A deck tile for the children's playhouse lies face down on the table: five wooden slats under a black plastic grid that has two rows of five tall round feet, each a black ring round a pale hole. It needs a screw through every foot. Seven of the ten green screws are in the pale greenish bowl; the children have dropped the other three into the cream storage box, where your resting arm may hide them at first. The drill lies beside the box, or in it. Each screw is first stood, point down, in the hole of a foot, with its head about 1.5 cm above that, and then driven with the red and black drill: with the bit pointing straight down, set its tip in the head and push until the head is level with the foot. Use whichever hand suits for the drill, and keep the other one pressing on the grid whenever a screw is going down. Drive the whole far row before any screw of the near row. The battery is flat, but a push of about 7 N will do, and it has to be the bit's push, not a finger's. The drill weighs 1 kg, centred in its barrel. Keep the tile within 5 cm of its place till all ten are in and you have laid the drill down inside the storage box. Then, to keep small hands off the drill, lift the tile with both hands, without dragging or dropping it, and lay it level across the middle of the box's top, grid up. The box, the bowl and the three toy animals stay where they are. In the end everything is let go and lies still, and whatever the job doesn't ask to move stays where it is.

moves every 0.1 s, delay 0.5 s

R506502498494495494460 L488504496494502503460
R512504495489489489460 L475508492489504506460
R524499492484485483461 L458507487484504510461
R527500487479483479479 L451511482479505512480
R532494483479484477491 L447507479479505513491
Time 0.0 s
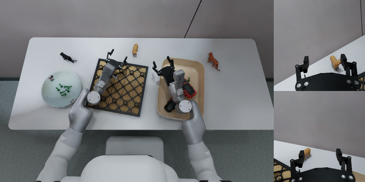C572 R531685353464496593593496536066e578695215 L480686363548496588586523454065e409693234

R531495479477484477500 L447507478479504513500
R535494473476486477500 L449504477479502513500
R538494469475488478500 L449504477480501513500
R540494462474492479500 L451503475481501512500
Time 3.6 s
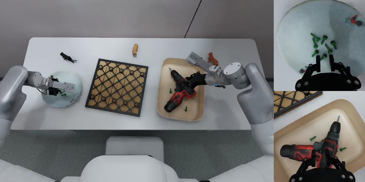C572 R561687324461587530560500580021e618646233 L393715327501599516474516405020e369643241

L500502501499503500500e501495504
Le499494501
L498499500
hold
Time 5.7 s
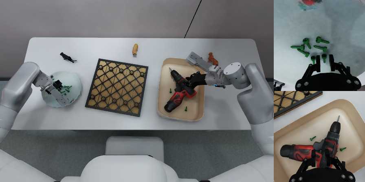C572 R561687324461587530560500580021e618646233 L388723329490599510429500430020e372640249

L498501501
L499501502
L499503501
L500503500
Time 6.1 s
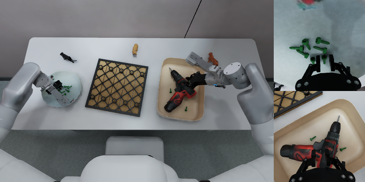C572 R561687324461587530560500580021e618646233 L388725329490599509429500430020e372640249

L500503500
L500503500e500494502
L500503500e500493503
L498501501
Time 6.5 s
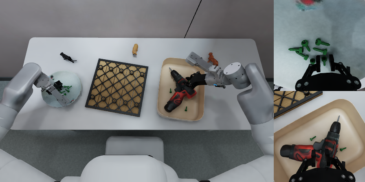C572 R561687324461587530560500580021e618646233 L388725329490599510429500430020e372638250

L498502500
L500500500
hold
hold
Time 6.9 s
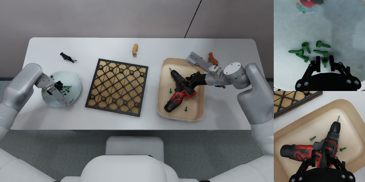C572 R561687324461587530560500580021e618646233 L388726329490599510429500430020e372638250

hold
hold
L500500500
L499499500
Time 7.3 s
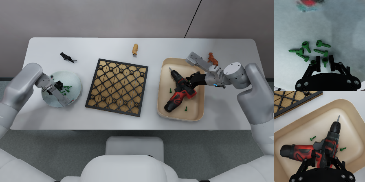C572 R561687324461587530560500580021e618646233 L388726329490599510429500430020e372637251

L499499500500500500495
L499499500500500500495
L499500500500500500494
L499500500500500500494
L499500500500500500495
L499500500500500500495
L499500500500500500495
L499500500500500500495
